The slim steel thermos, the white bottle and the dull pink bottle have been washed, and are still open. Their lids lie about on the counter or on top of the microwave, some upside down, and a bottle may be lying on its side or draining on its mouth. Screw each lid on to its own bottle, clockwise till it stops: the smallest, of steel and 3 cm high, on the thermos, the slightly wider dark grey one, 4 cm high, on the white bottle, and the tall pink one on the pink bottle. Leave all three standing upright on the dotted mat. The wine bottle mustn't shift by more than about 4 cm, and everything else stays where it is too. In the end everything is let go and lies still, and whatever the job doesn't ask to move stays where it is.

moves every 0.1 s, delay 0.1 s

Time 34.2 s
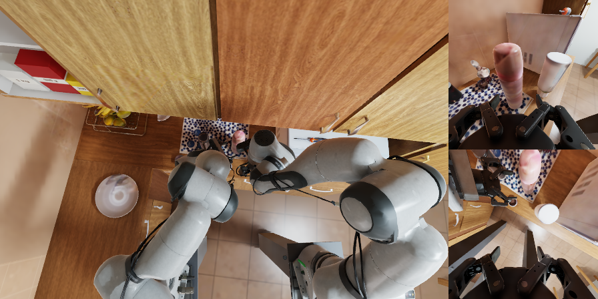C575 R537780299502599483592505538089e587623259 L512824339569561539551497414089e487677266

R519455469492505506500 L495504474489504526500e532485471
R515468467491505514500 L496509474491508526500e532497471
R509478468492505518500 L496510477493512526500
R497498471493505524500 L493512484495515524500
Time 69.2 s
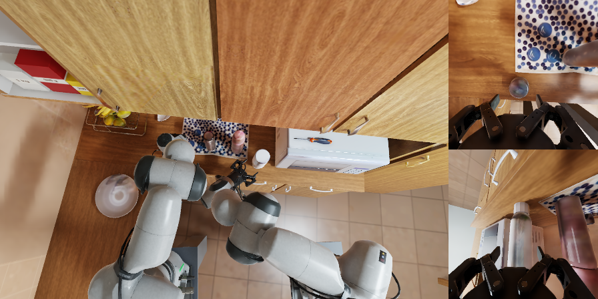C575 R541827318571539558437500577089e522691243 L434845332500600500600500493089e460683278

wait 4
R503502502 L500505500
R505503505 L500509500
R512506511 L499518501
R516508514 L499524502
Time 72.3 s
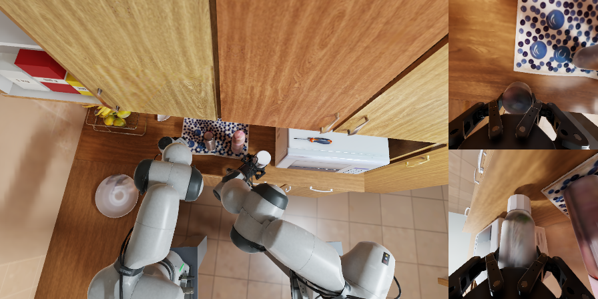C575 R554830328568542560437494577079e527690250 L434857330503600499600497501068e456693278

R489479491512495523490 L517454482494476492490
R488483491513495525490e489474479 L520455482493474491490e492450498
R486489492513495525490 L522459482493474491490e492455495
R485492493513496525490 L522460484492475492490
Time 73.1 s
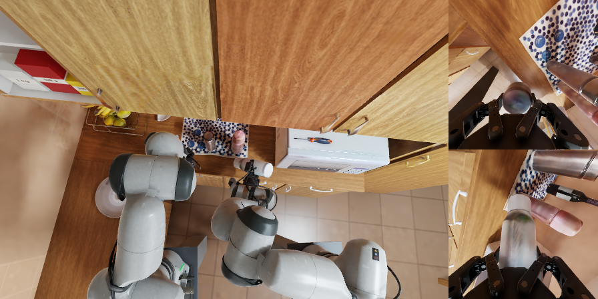C575 R542820317524550583465424555079e517676231 L454820317533594490563486576068e455655274

R476494485518498532490e494510483 L531449482484472496490
R475494483520499533490 L533448482482471497490
R474493480521500534490 L533447481479471499490
R472492477522501535490 L533448481478471500490
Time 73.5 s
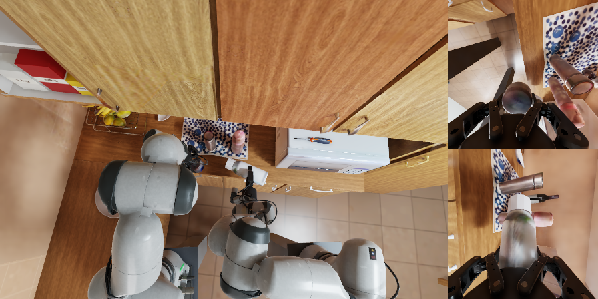C575 R534818311505536593502407536079e515679224 L467802311543589485528502596068e458640267

R472487475522504534490 L532453482476471502490
R473487474522505534490e500530485 L531458482475472504490
R474485476520506531490e502526490 L529472482477476505490
R478485478518506528490 L527482483479478505490
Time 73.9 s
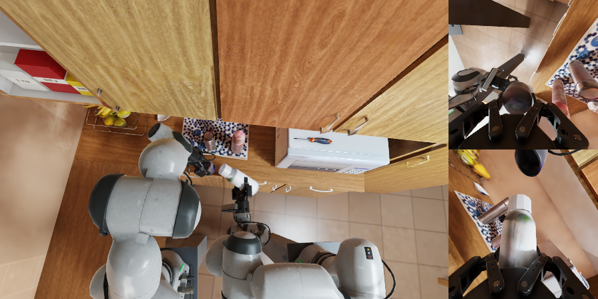C575 R522814300499506600553415505079e513692212 L482782305551583476484537592068e461627256

R482487484513505521490 L521495485484484504490
R484488487510503515490 L517500489488489503490
R492492495506502508490 L509504494494493502490
R496494500503501503490 L505506496498498501490
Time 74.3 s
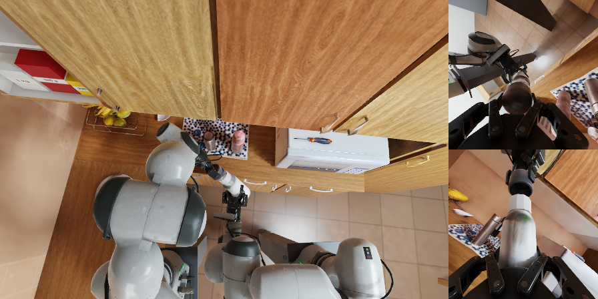C575 R515809291508487599578439485079e514699208 L493778298553579468459557571068e464626254

R498497502 L501504498
R497497501
R497497501 Le494498501
R497497501 Le494498500
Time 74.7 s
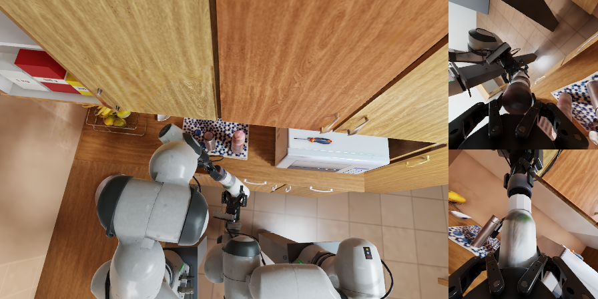C575 R514808291509486599578440484079e514699208 L494779298553578468458557570068e465627254

R497497501 L497499499
R497497501 L498498499
R498497501
hold
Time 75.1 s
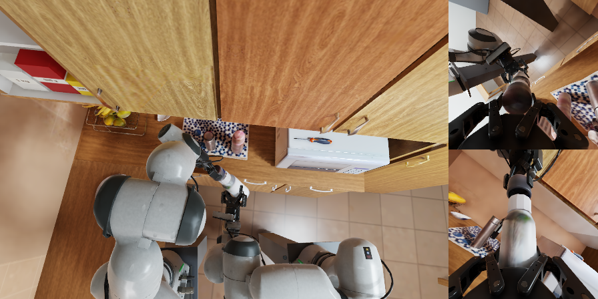C575 R514808291509485599579440484079e514699208 L494779298553579468457557570068e464627254

hold
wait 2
L501501500
L502502499
L505505498
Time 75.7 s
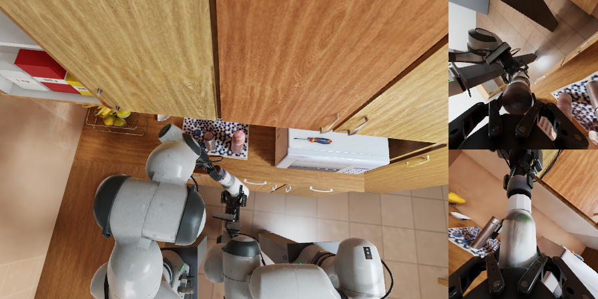C575 R514808292509485598579440484079e514699208 L494779298553579468457557570068e464627254

L506507498501501500490
L508510498504506498490
L509512498507510495490
L509514496509514493490
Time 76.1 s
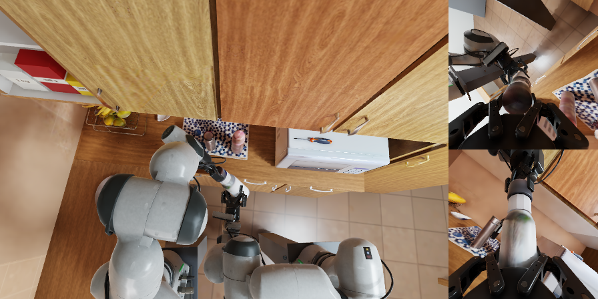C575 R514808291509485599579440484079e514699209 L496782297552579468463555575068e465628255

L509515493511517492490
R501502500 L508512497511515494490
R501502500 L507510497509512494490
L507509497505507496490
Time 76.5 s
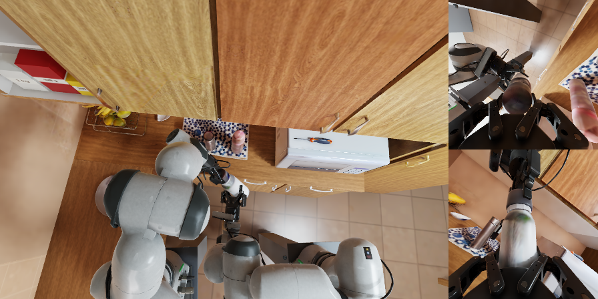C575 R514807292509485598579440484079e514699209 L499787295552579468487545589068e466631257

L506508497502503498490
L505506497
R498498500 L504505497
R497497500 L504505497
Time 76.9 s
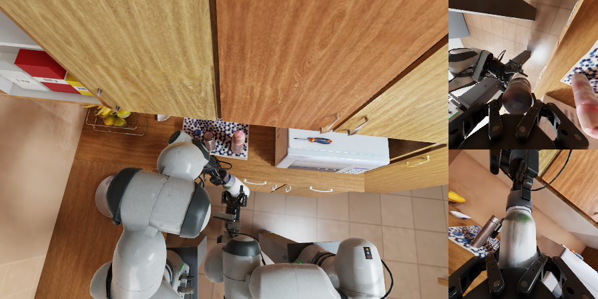C575 R514808291509486599579440484079e514699209 L501789294553579468492542591068e466632258

R497497501 L504505497
R498497501 L504505497
R498497501 L504504497
R497497500 L504504497
R497497500 L504504497
R497497501 L504504497
R497497501 L504504497
R497497500 L504504497
R498497500 L504504497
R498497500 L504504497
R498497500 L504504497
R498497500 L504504497
R498497500 L503504497508513495490
R498497500 L503503498516525490490
R498497500 L503503498518528488490
L502503499519528488490
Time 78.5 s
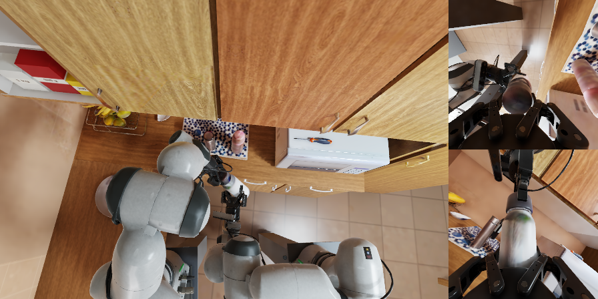C575 R514808292509485598579441484079e514699209 L501789294552579468519526595068e466632259

L502503499510515493490
L502502499502503498490
L502502499
L502502499
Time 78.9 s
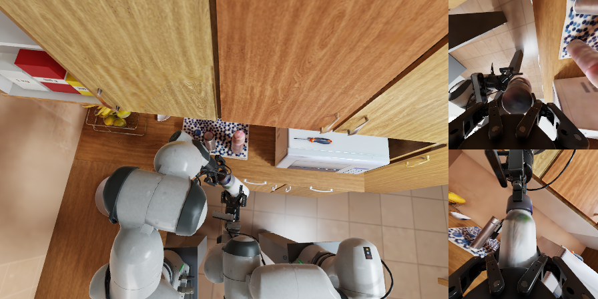C575 R514808291509485598579440484079e514699208 L501789294553579468538512592068e464632259

L502502499
L502502499
L501502499
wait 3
L501501500505506497490
L501501500509513495490
L500500500517525490490
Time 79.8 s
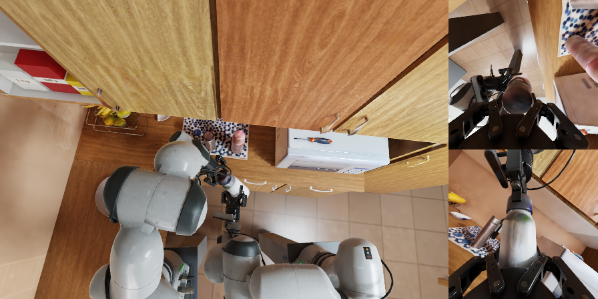C575 R514808291509485599579440484079e514699208 L501789294553578468545506589068e464632260

L500500499523535486490
L500501499525536485490
L500501499525537485490
L500501499526537485490
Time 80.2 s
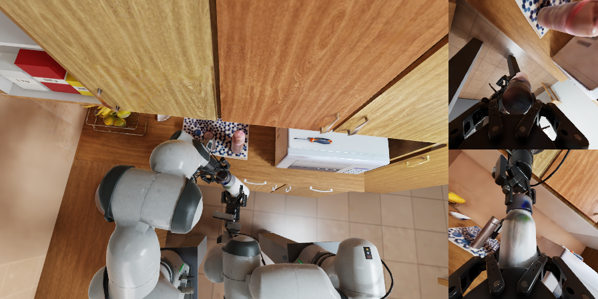C575 R514808291509485598579440484079e514699209 L501789294553578467580467550068e461632260

L500500499525537484490
L500501499525537484490
L500501499525537485490
L500501499518527489490
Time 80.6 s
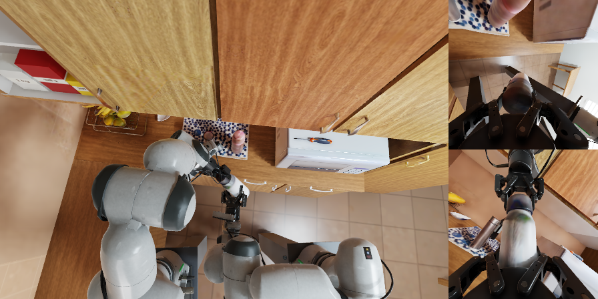C575 R514807291509485598579440484079e514699208 L501789294553578468578440483068e458632261

R500502500 L500501498512518493490
R500502500 L500501498506510496490
R500502500 L500500499502503499490
R500502501
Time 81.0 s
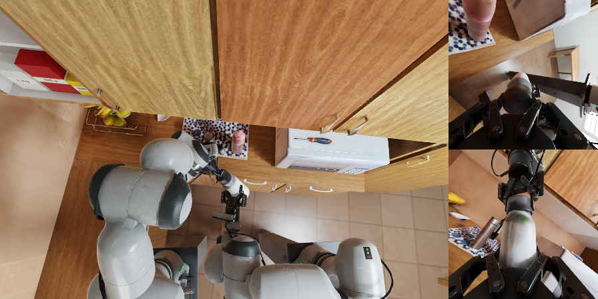C575 R514807291509484598578440484077e514699208 L501789294553578468566438459067e456632262

R500502501
R500502501
hold
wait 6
R500500500 L500499500500500500523
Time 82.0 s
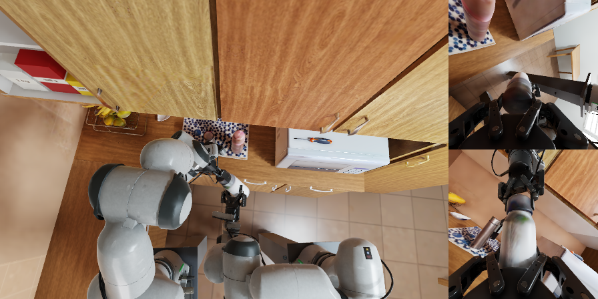C575 R514807292509485598579440484077e514699208 L501790294553578468566438458067e456632262

L500499500501499499523
L500499501503497498523
R502499499 L500499504505493497515
R502498499 L498501505510490495506
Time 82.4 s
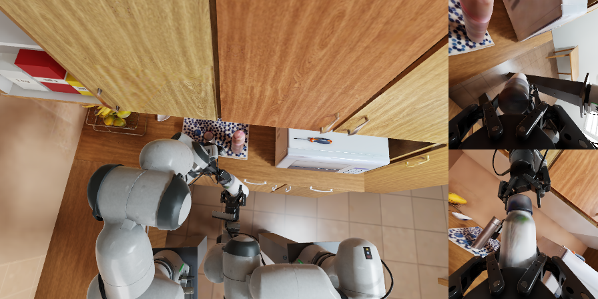C575 R513808292508486599579440485077e514699209 L502789294555578471565437457086e455632262

R502497499 L498503504512488493500
R502498499 L499503503514486492500
R501499499 L500502505515485491500
L500503506516484491500
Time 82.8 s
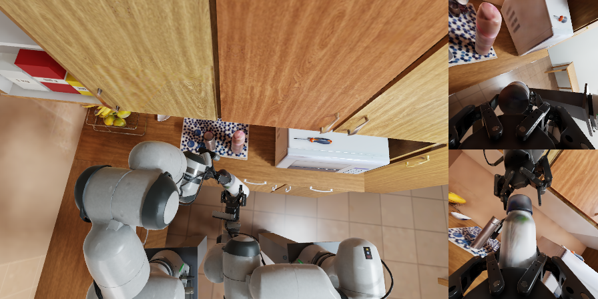C575 R514808292509485599579440484077e514699209 L503788295567574494565437457089e448631262

L499505505516484491500
L499504506514486492500
L498504504511488493500
L498503504508492495500
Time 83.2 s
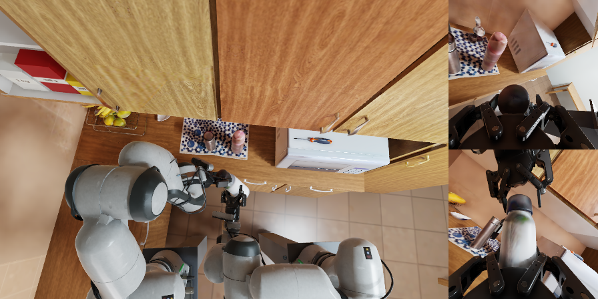C575 R514807292509485598579440484077e514699209 L504789296575562524565437457089e442633264

L497504503505494497500
L497503502502496500460
L497503502500498501460
Re500500505 L497503501499499501460
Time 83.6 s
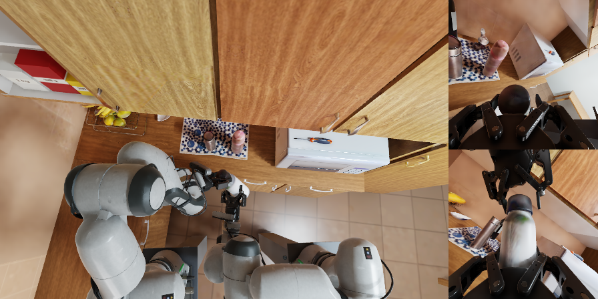C575 R514807292509485598579440484077e514699209 L504789297576556533565438457087e440635266

Re500500505 L497502501499499500460
R497500500 L500501500499500500460
R497500500 L500501500500500500460
R498500500 L500501500500500500460
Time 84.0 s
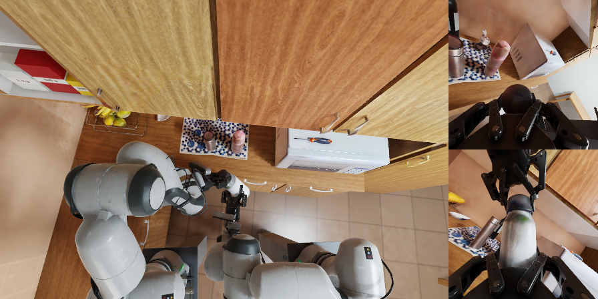C575 R514807292509485598579440483077e514699210 L503789297575557533566438458067e440635266

hold
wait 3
R499499500500500500514
R499499500500500500513
R499500497500500500513
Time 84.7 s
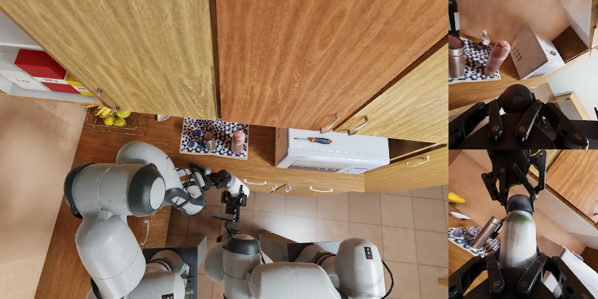C575 R513807292509485598579440484080e514699210 L503789297575557533566438457067e440635266

R502502493500501500506
R504505482 L497499502
R503506474 L497499502
R503507468500501499500 L492501509501500502490
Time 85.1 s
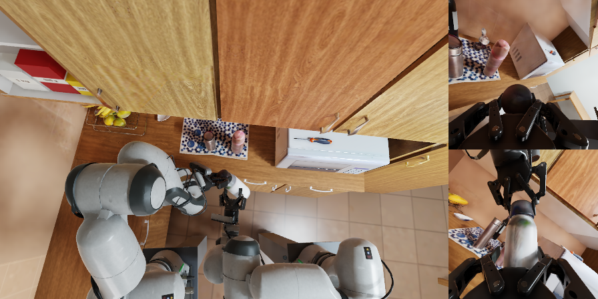C575 R512807287508485599579440485089e514699208 L504790297575557533566438457067e440636266

R503507468 L487503517503501503490
R504505475499500498500 L477505530506503505490
R504503481499499497500 L470508536507505507490
R507501490499499497500 L458512544507506511490
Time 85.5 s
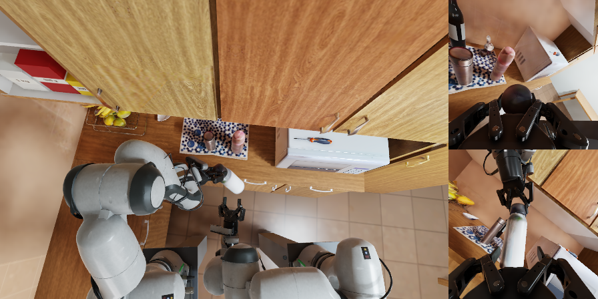C575 R510809275505486599577438487089e514699202 L496790307573559535568445452067e440636266

R507499495499499497500 L452514548508507512490
R507498498499499496500 L449514548508508513490
R507498499499498496500 L449515545508508513490
R507499498499498496500 L451515547508508514490
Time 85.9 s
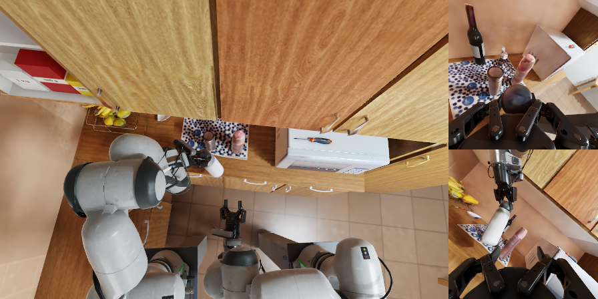C575 R511808273501486599574434490089e514698201 L475795327565567536571464439067e439640269

R508499499499498495500 L454515550508508513490
R508498499499499495500 L461520553508509512490e495530515
R508498500500499496500 L466524553509509511490e493537516
R507498500500499497500 L476527547509507508490
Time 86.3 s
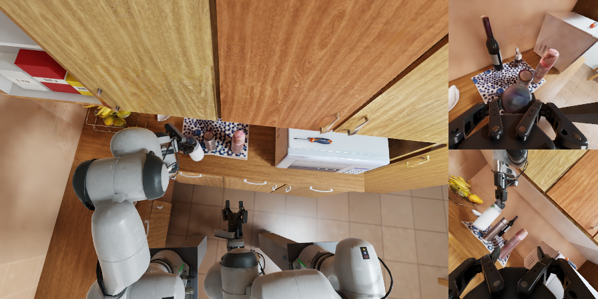C575 R513807272497487599570428493089e514696200 L457802348556574538567486427067e438649273

R507499500500499497500 L484528539508506506490
R507499500 L493527524506505504490
R505500500499500498500 L495524515504503502490
R505501501 L497517505
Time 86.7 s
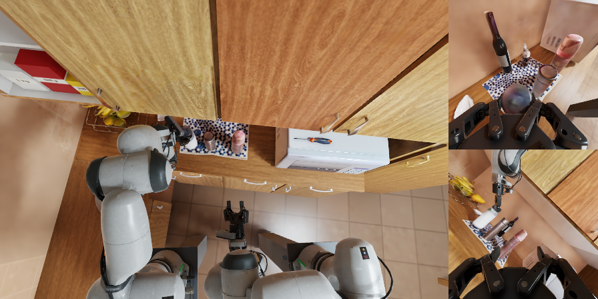C575 R513806272494487599567426494089e513695199 L451813362554574541561499421067e437664278

R506501501 L498511503
R505502501 L498506502
R505502501 L499505501
R504501501 L499504500
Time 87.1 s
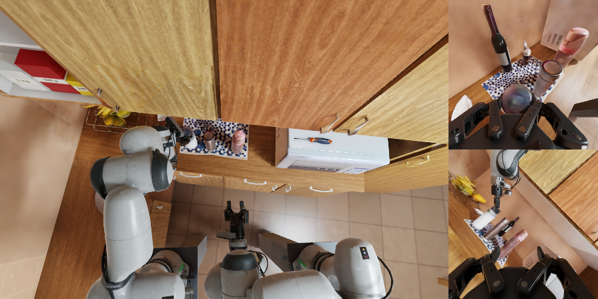C575 R513806272493488599566425495089e513694199 L451816363554573541561500420067e436668279

R503501500 L499504500
R502501500 L498504500
L498504500
L498504500
